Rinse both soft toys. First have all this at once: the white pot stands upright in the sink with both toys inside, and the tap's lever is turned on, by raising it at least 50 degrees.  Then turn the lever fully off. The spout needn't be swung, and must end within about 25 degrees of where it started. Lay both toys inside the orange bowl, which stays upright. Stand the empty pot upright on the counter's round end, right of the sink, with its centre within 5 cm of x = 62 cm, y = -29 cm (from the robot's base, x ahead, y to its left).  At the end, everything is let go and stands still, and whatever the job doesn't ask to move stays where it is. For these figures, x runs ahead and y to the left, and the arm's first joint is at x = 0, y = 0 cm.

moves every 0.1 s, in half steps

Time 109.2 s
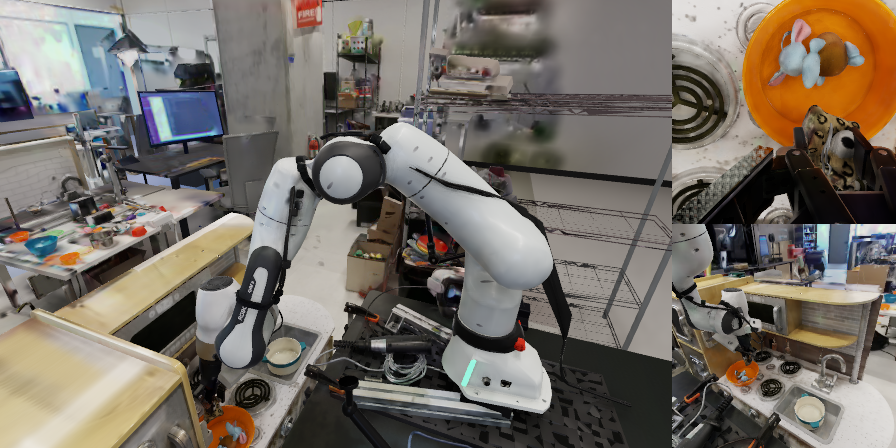C525 R426696397488599491459486410036e506545405

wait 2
R499524498
R497546495
R496558493
R491562494
R487556495
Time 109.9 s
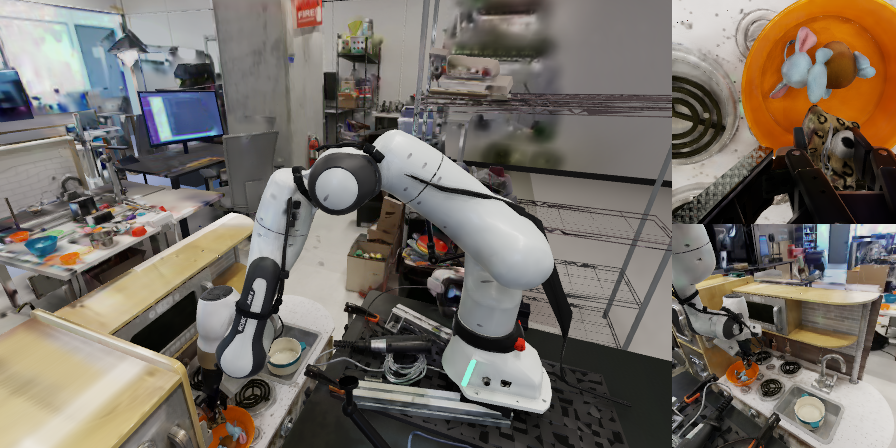C525 R427703396490599491459487410036e504550405

R484546496
R482534498
R484526498
R484522498
R486520499
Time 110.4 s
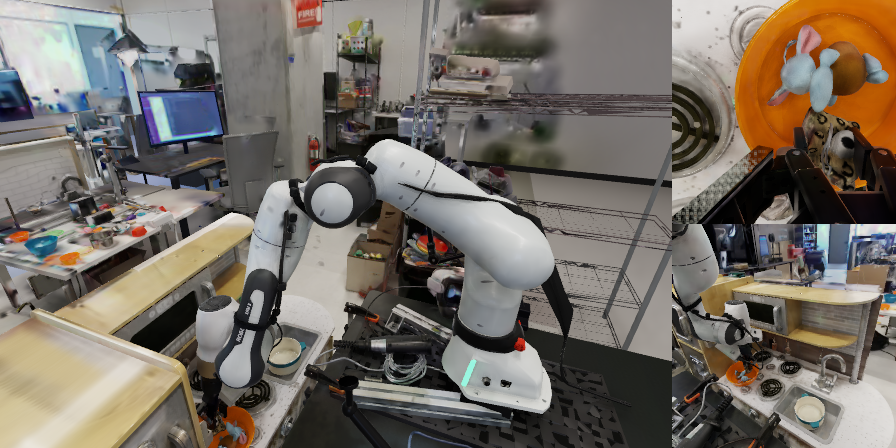C525 R426709395490599491459487410036e502556404

R486520499
R488522499
R488520499
R490514500
R490510500
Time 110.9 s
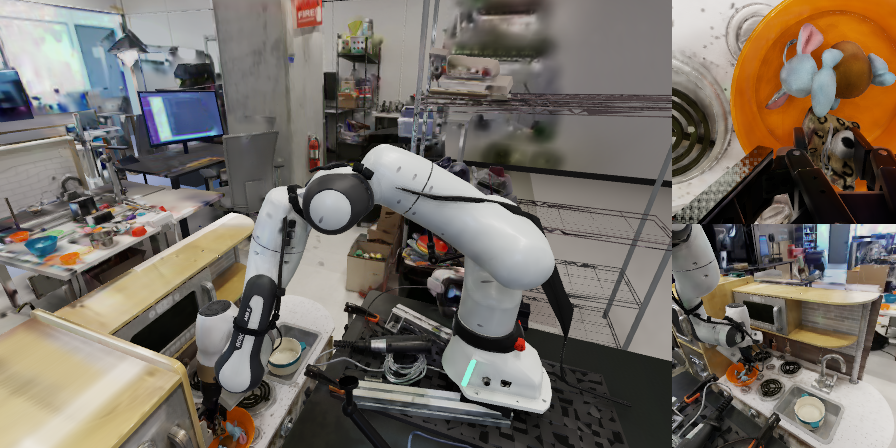C525 R425712395490599491459487410036e501558404

R490504500499500506514
R489502502499500506513
R492502500499500506513
R492502500499500506507
R496504501
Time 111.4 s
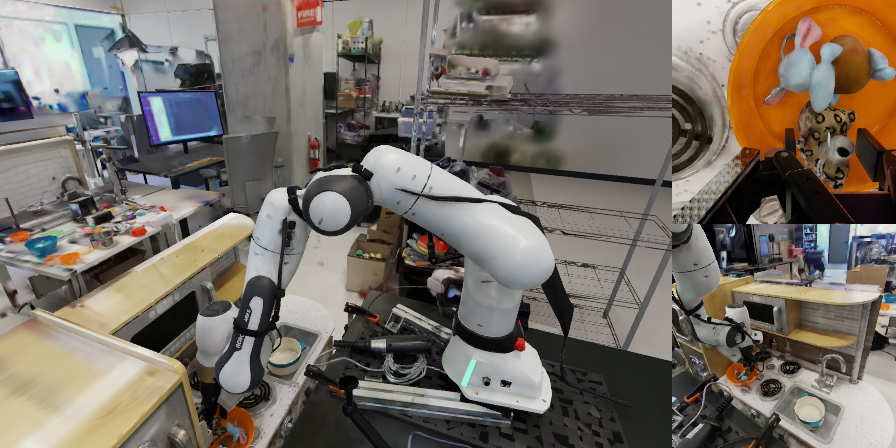C525 R424712395489599491459487410049e501559404

hold
hold
hold
hold
R499496498
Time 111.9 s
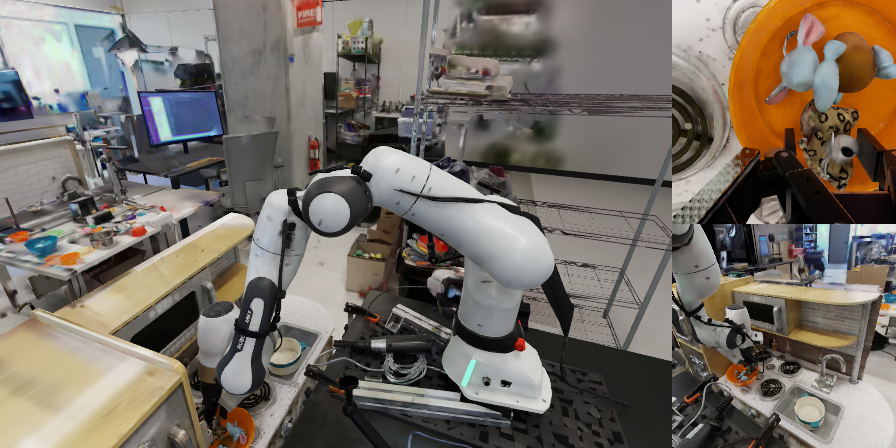C525 R424713396488599491458486410049e501560405

R499496496
R501498496
hold
hold
hold
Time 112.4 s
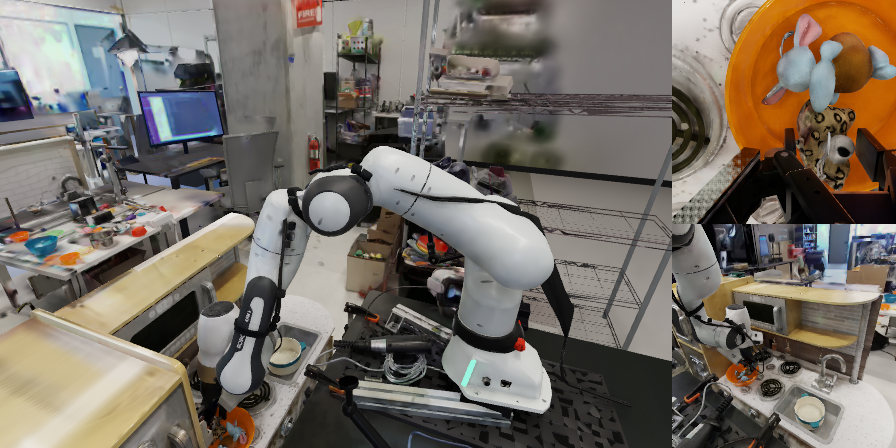C525 R424712395488599490459486410049e501559405

hold
R508468508
R517436516
R536430538502500499500
R556432557
R569446564503498495500
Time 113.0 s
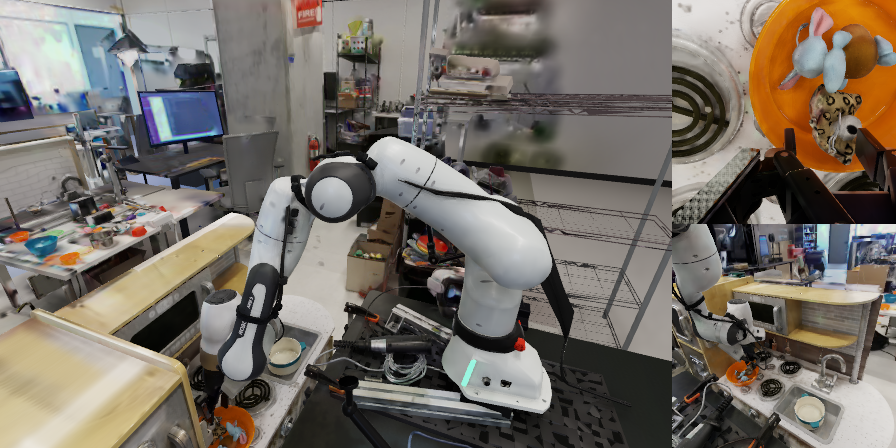C525 R426706401487599490459486410049e503554408

R578462570503498495500
R582474571
R582480571
R562482548
R558482549500498498500
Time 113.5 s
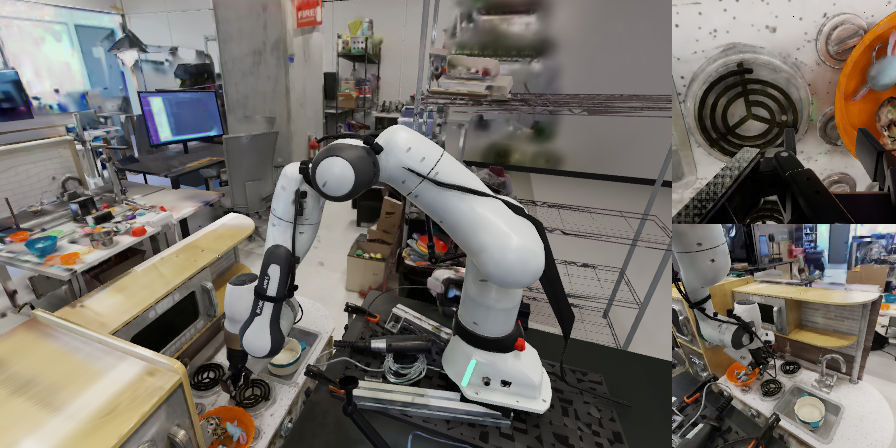C525 R437704414489599491459488410049e507548416

R557480555
R560482566503496497500
R559484578
R558486584
R555488587503496497500
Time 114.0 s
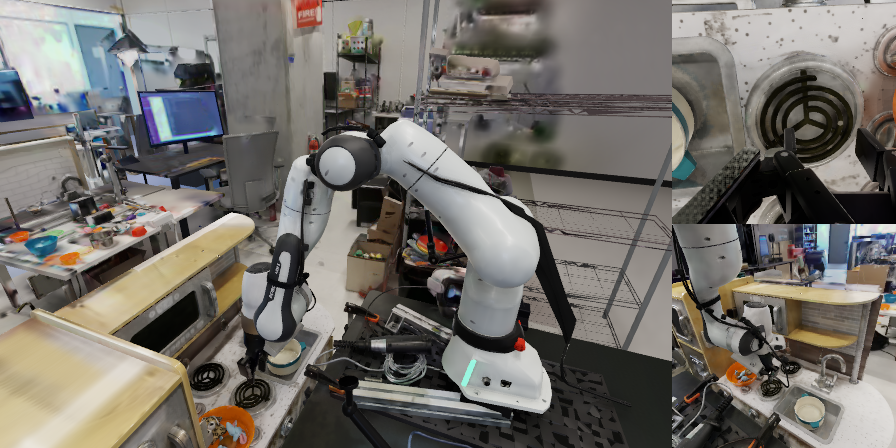C525 R445704428490599492460489409049e510546424

R542488557
R535490558503496497500
R533492559503496495500
R536494572504496493500
R537498587506496493473
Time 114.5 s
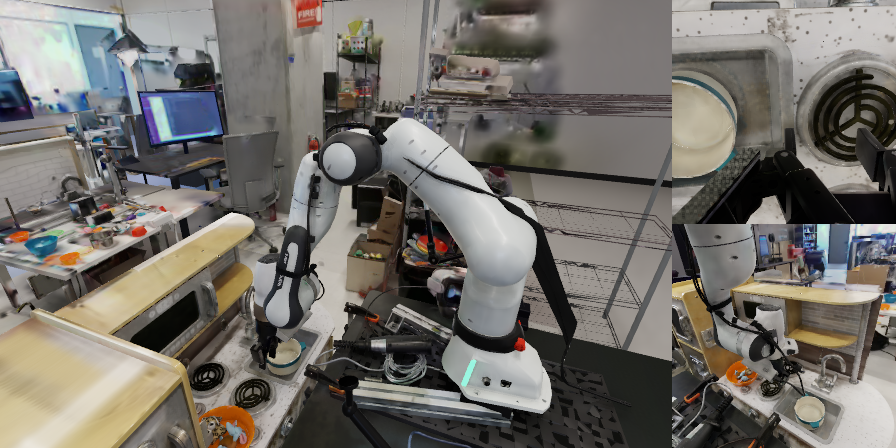C525 R450705441491599493462490408047e514546431

R536500599506496491473
R533504603506496491477
R521504573504498491486
R520508571504498491500
R519514575504496491500
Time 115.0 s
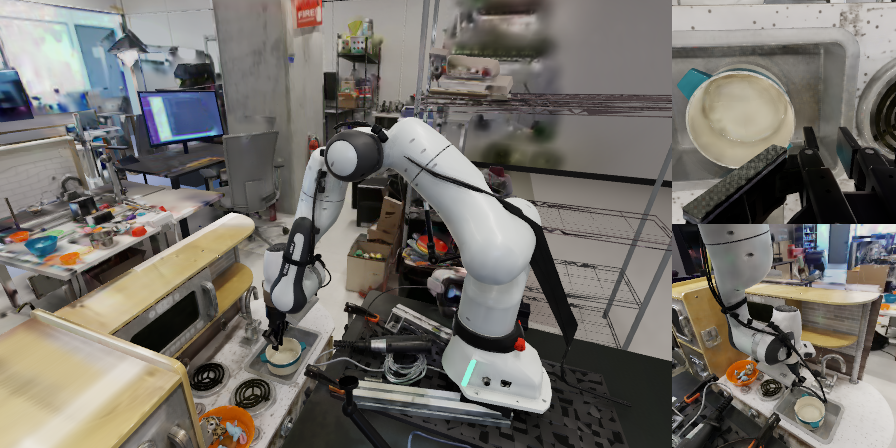C525 R455704457493600496463493407022e517546438

R520518587504496491500
R516518570504496493500
R519520575504498493500
R520520579504496493500
R519520585504496491500
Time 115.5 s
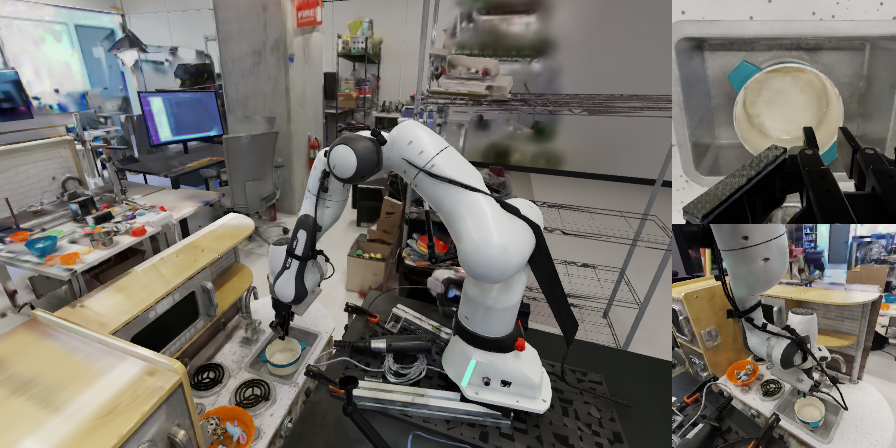C525 R458706470495600497464496407022e519549442

R516516572504496493500
R513516565504498493500
R512514554504498493500
R511514548502498492500
R510512544502498492500
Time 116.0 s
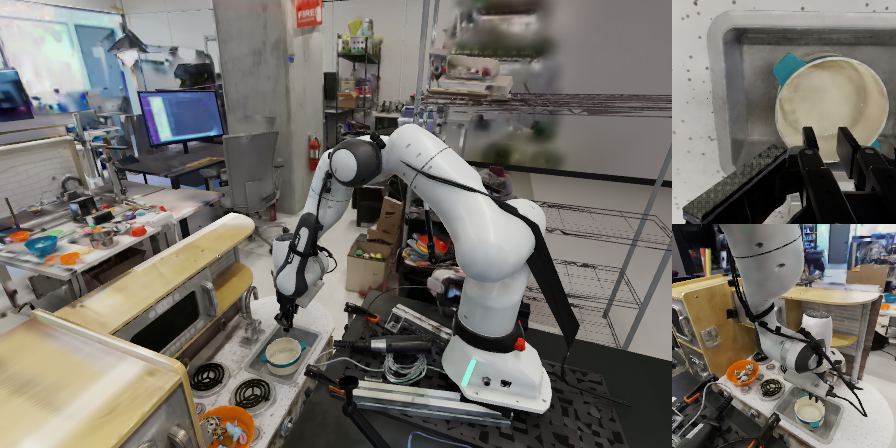C525 R460708480497600498465497406022e521552446

R511512540502498492500
R510510535504498493500
R509510531503498495500
R510510527503498495500
R510510527501498494500
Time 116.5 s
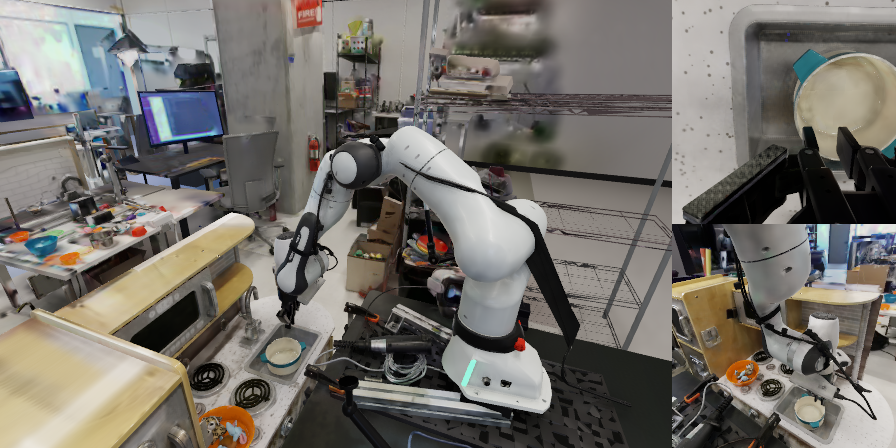C525 R460709485497600499466498406022e522554448

R510508527502498492500
R509508523501498494500
R506506518501498494500
R507506512501500494500
R506506508501500494500
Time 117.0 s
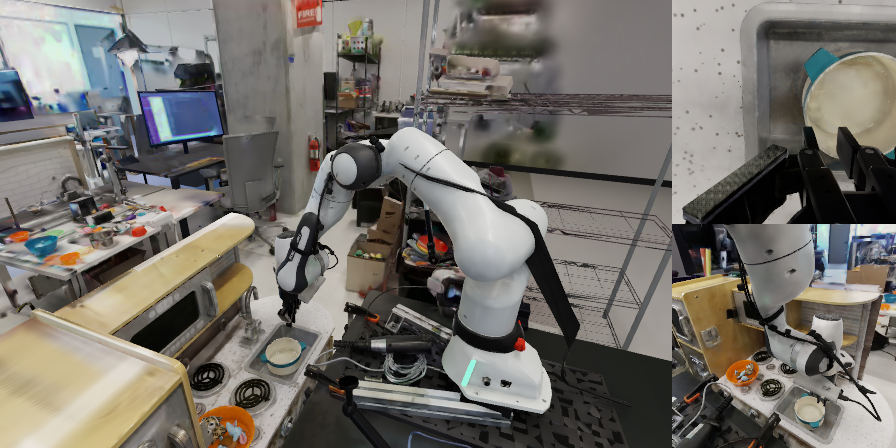C525 R461709487498600499466499406022e522555449

R506504508501500494500
R506504508501500494500
R504504507
R503504505
hold
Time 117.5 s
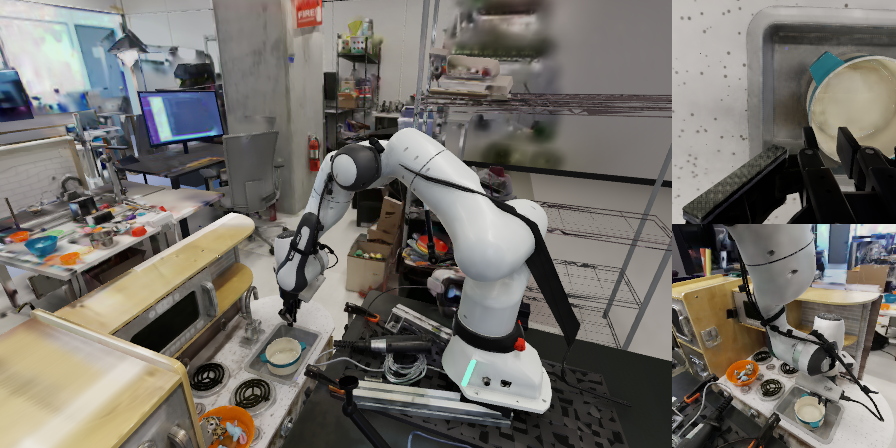C525 R462710488500600499467499406022e522555449

hold
hold
hold
hold
hold
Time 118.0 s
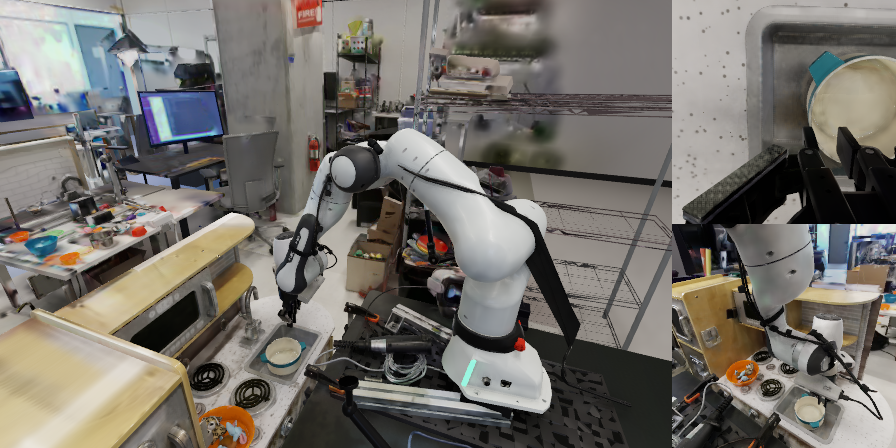C525 R461710488500600500467500406022e521556448

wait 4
R495528503
R490556506
R488564507
R488578505
R488578505
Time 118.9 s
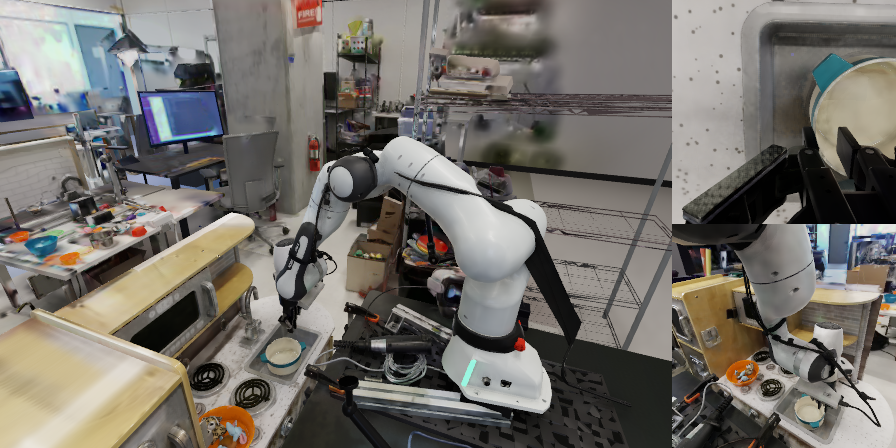C525 R461718488501600499466500406022e520563449

R488564507
R488558507
R487548509
R488542507
R490536508
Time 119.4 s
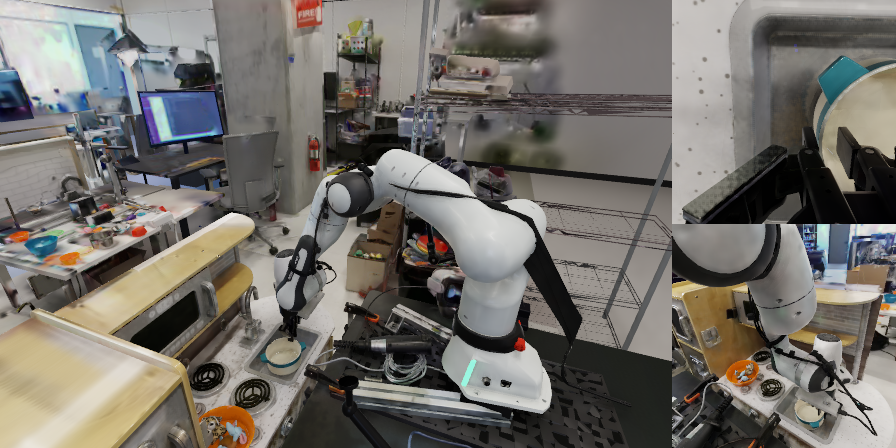C525 R461727488501600499466500406022e519572449

R490532506
R490528506
R490524506
R493522504
R493522504
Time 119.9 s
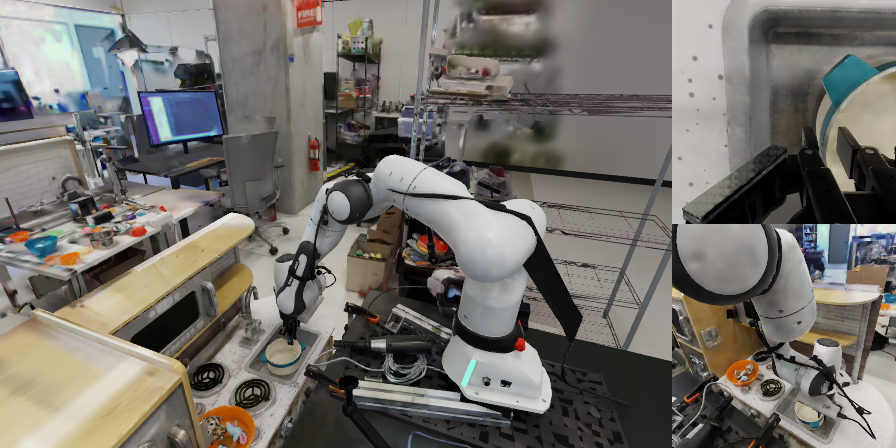C525 R461731489501600499466500406022e519576449

R495522505
R495516505
R495512505
R495508505
R493506504
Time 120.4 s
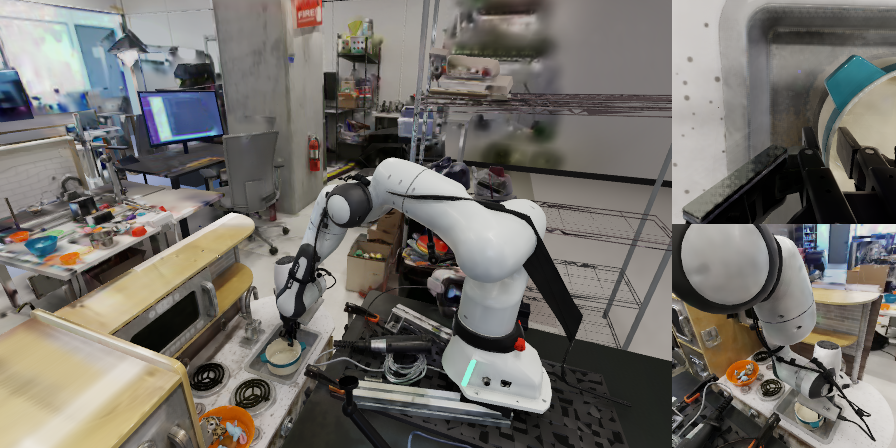C525 R461733489501600499466500406022e519578449

R495504503
R495504503
R496504501
R498504501
hold
